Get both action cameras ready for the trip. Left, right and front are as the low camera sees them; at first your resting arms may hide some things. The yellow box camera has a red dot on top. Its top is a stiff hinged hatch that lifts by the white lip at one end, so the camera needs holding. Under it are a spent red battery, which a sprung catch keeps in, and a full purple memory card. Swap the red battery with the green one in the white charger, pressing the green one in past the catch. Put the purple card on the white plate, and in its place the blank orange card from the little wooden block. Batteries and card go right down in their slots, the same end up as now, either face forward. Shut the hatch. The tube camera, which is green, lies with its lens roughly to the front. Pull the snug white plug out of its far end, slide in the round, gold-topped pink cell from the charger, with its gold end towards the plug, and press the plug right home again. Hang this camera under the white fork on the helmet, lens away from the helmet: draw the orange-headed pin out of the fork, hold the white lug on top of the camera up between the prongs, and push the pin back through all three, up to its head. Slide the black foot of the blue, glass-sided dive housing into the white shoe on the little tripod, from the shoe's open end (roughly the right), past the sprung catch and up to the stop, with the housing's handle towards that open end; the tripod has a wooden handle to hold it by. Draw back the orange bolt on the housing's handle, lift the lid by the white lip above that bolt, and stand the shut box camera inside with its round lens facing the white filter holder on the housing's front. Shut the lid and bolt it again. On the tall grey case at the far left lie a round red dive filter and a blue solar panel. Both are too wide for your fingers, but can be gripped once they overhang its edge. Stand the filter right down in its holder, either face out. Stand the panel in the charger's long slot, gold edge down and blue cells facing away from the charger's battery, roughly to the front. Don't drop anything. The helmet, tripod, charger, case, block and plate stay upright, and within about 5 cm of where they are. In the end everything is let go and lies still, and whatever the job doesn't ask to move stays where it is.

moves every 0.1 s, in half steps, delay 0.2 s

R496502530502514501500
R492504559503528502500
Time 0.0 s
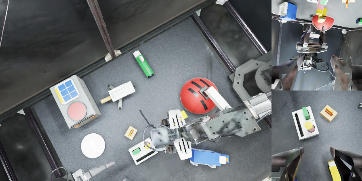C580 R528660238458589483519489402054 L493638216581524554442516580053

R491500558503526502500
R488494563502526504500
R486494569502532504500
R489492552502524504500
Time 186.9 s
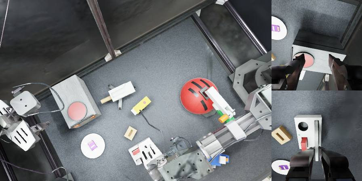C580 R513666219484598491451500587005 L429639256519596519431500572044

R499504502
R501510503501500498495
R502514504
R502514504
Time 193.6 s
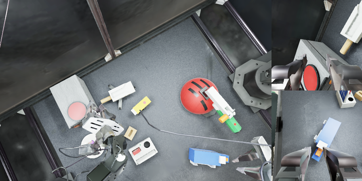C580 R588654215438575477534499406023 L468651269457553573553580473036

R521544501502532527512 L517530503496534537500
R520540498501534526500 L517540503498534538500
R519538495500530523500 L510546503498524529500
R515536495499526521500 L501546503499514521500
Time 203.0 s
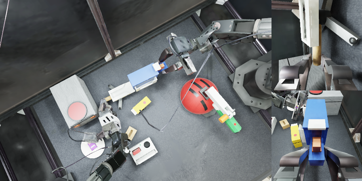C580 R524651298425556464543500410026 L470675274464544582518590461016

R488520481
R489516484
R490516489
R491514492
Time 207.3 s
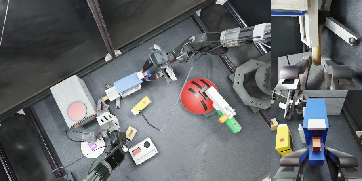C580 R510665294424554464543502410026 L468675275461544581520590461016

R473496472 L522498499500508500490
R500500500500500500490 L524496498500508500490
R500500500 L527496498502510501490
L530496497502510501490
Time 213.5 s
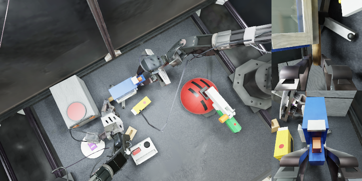C580 R504666290428557461548501412026 L474675274467547582520588458015

R479496478 L497500501
R473494474 L497500501
R476496474
R500500500500500500490 L500500500500500500490
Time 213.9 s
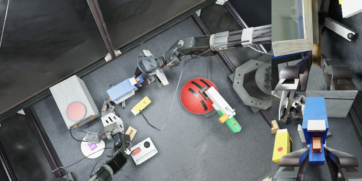C580 R503666289428557461548501413026 L474675274467547582520588458015

R500500500 L500500500
hold
R499498495
R498498496500500500514 L503500499500500500514
R499498497500500500513 L503500499500500500512
R499500497500500500510 L500500500500500500509
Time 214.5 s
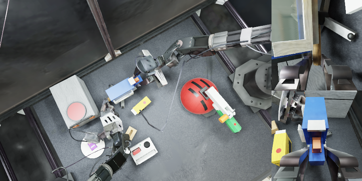C580 R502666289428558461548502412026 L473675274467547582521588458016

R498496492 L480504502
R498496492 L474506505499494502500
R498496492 L477506503499494502500
R504482498496498502500 L484508504500488504500
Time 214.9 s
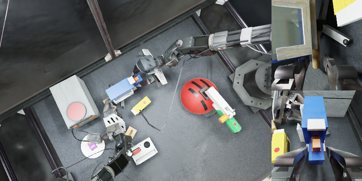C580 R502666290428558463547502412037 L477674273470547583520588458026

R506472501 L490508505501484505500
R509466505498498503500 L496510507503484507500
R508466510497500505500 L500510504503486507500
R506480509 L501508503501492505500
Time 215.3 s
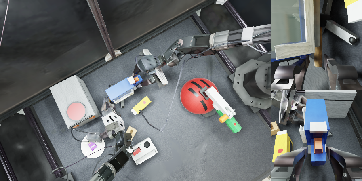C580 R502664290428557461548500412037 L474674275463545581521589460026

R504482505 L503506499
R502478504499498502500 L502506497
R504478505 L502506497
R501474505498498503500 L501504498
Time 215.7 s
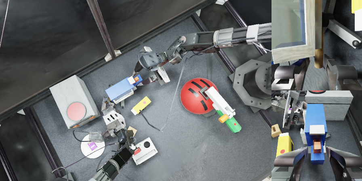C580 R503661290427556460548500412037 L473675276458543580522590463026

R500472504 L499506497
R497476505 L499506497
R497482505 L501504498
R494484506 L499506497
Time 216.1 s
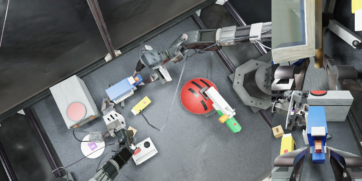C580 R504659290428555458549498413037 L473675276458543580522590463026

R496484507 L499506497
R494486506 L499506497
R494486506 L501504498
R495490504 L501504498
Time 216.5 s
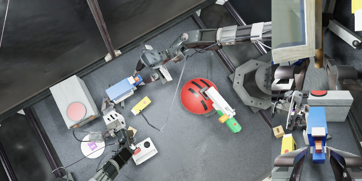C580 R504658290428555458549498413037 L473675276458543580522590463026

R497494501
R499496502
hold
hold
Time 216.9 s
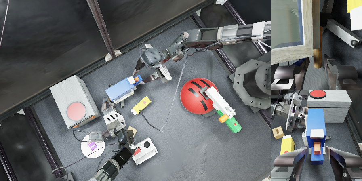C580 R504657291427555458549499413037 L473675275458543580521590462026

hold
hold
R500500500499500502470 L498500499500498500474
R500500500499500502470 L498500499500498500474
R506504501498498499483 L500500500500500500484
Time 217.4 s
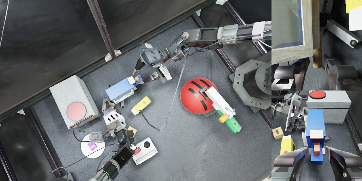C580 R504657291427554458549499413031 L473675275458543580521590462021

R513508506 L499500502500500500484
R517508506 L499500502500500500484
R517510503
R515506507
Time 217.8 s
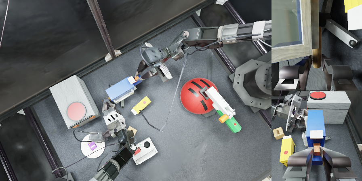C580 R504656291427554457550499413010 L473675275458543580521590462016

R515504507498498499500
R514502508
R510502506
R508502502
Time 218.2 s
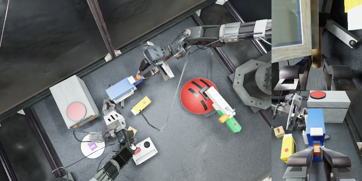C580 R506656293427553457550498414010 L473675275458543580521590462016

R506502501
R504504500
R504502500
R504502500
R504504500
R502504501
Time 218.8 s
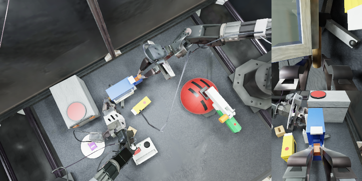C580 R506656293428553456551498414010 L473675275458543580521590462016

hold
hold
R502502501501500498514
R502502501501500498514
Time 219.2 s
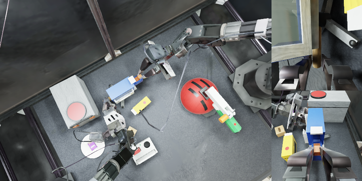C580 R507656293427553456551498414010 L473675275458543580521590462016

R491486492502498501509
R480468483
R474458477
R473456474501496505500
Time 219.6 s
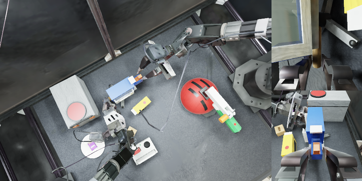C580 R507656293428554457550498414023 L473675275458543580521590462016

R483474482502496504476
R492490490502498501476
R498502496500500500489
hold
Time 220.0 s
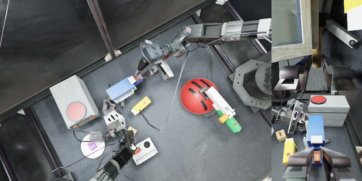C580 R504652292428554456551498414010 L473675275458543580521590462016

R498500496
R499502495
R499502495
R499502495
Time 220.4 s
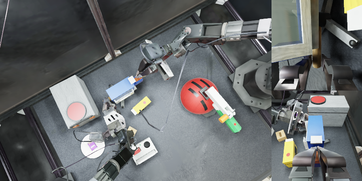C580 R504652292428553456550498414000 L473675275458543580521590462016

R499502495
R498502496
R499502497
R499502497
R499500497
R499500497
R499500497
R499500497
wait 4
R490502494
R480500488501496503500
R479506485
R481512489
R489488491505506508500
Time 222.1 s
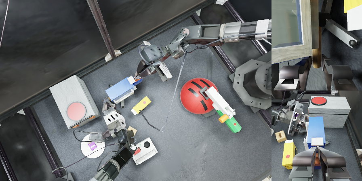C580 R502652290428553456552499414000 L473675275458543580521590462016

R497460493513516517500
R500446493517524522500
R497440489517526522500
R493444489517528518500
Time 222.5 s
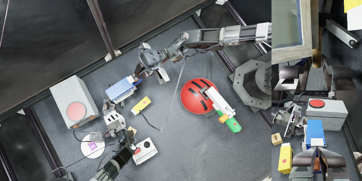C580 R500651289424552460549505413000 L473676275458543580521590462016

R491442492518530513500
R481438486519530507500
R470430484520532505500
R461438479515528498500
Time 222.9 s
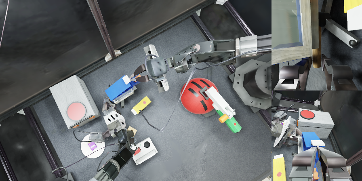C580 R498640287413546482531524408000 L473676275458543580521590462016

R460450481511522493500
R473474483502514489500
R468480480492512483500
R458476477491512480500
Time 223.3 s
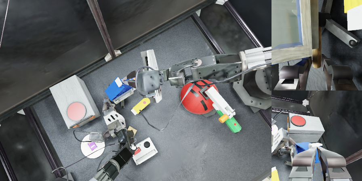C580 R493631284411546500519536408000 L473676275458543580521590462016

R449472472487506476500
R446474474484502472500
R447484472480494471500
R448486470478486475500
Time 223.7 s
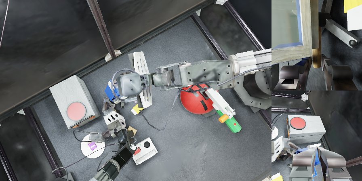C580 R485627280419559503518530406000 L473676275458543580521590462016

R451488477478482479500
R452490483477480484500
R459494487480476488500
R463498487479474492500
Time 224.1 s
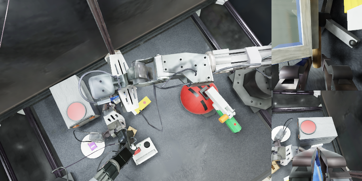C580 R477626274429570491530518406000 L473676275458543580521590462016

R466498486480474495500
R467496489482476496500
R479492496487486499500
R492474505493494500500
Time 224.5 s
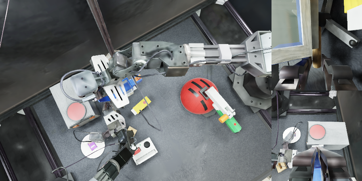C580 R471627270438573471546504411000 L473676275458543580521590462016

R499456509
R504452512
R507456516500502500500
R505468515
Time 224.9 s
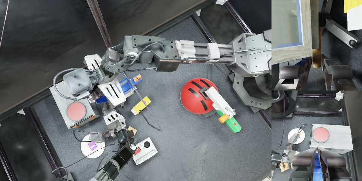C580 R470625269442573463553499415000 L473676275458543580521590462016

R501480514
R497486512
R497490512
R497488512
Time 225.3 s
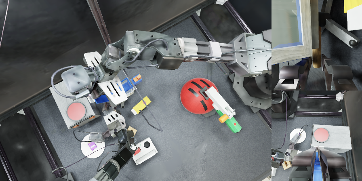C580 R471622269443573463553499415000 L473676275458543580521590462016

R497488512
R495492511
R499492506
R499494502
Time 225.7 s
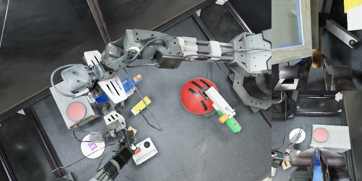C580 R470622270443573463553499415000 L473676275458543580521590462016

hold
R500496500
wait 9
R527494514
R552490530
R567482541498500503500
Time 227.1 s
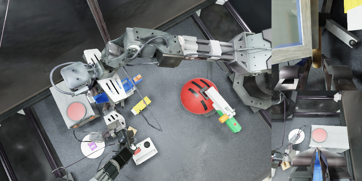C580 R471621271443573464552498415000 L473675275458543580521590462016

R553488537
R555506524501500498500
R565522516505496496500
R556522508505496496500
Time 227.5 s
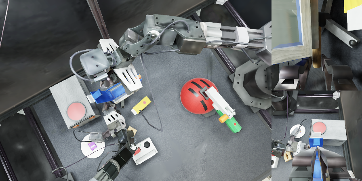C580 R481619277442572463552499414000 L473675275458543580521590462016

R548540494505494491540
R541560483507492488540
R543574475510488487531
R533558473508490491511
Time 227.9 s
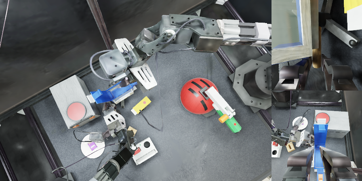C580 R490623278445575464553499415020 L473675275458543580521590462016

R534556471508490491500
R537564474509490489500
R544576473511488486500
R531554477508490491500
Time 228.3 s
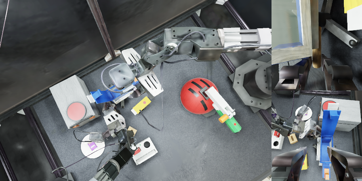C580 R496632276450579465557500418041 L473675275458543580521590462016

R532558478509490489500
R537564478509490489500
R544576473510488487500
R539578475510488487500
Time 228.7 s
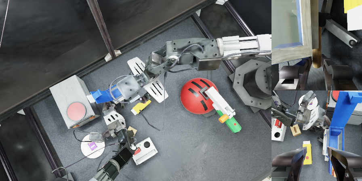C580 R502643272457584468560500420041 L473675275458543580521590462016

R534572479509490489500
R527566483506492490500
R523562486505494489500
R519558488505494489500
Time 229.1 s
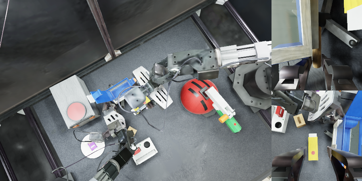C580 R508653270463588470564500423041 L473675275458543580521590462016

R513548489503494490500
R508544491504496493500
R506546494501496494500
R506546494501496494500
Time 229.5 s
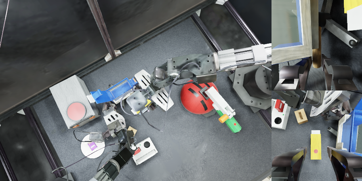C580 R510657269465589471565500424041 L473675275458543580521590462016

R505546496501498494500
R504544498501498494500
R504544498501498494500
R505542496501498494500
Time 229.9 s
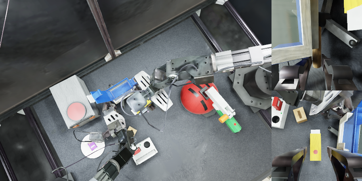C580 R510660269465589471565501424041 L473675275458543580521590462016

R507536497501498494500
R505530496501496494500
R507528497501496494500
R507528497501498494500
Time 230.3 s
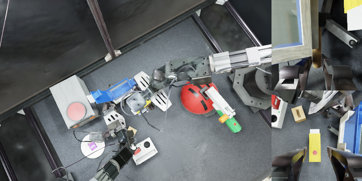C580 R509662269465589471565501424041 L473675275458543580521590462016

R505526496501498494500
R508526495501498494500
R504520498
R505512496
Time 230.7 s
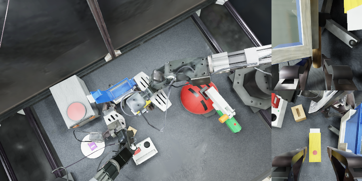C580 R510664269466590471565501424041 L473675275458543580521590462016

R502506497
R502504497
R502502497
hold
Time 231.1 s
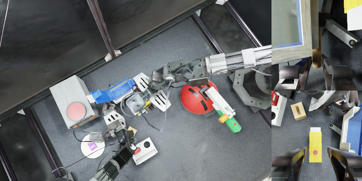C580 R510666269467590472565500424041 L473675275458543580521590462016

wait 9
R499510502
R500516500
R500520500
R500516500
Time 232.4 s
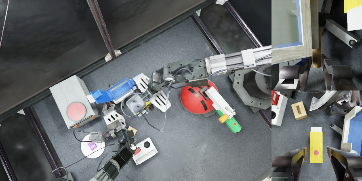C580 R510666268467590472566500425041 L473675275458543580521590462016

R498514499
R497516501
R500520500
R500518500
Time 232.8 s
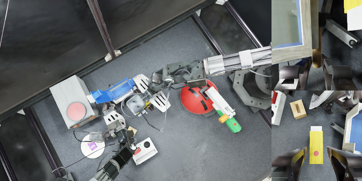C580 R510669269467590472565500424041 L473675275458543580521590462016

R500512500
R498506499
hold
hold
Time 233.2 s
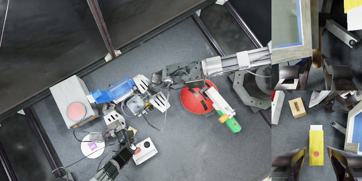C580 R510671268467590472565500424041 L473675275458543580521590462016

hold
hold
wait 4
R500500500500500500460
R499500502500500500460
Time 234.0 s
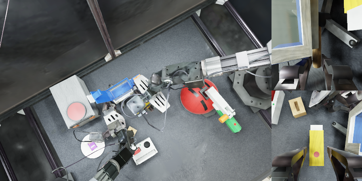C580 R510672268468590472566500424041 L473675275458543580521590462016

R493452500500500504472
R488404500500500507472
R487366502499500509472
R492352502499500509490
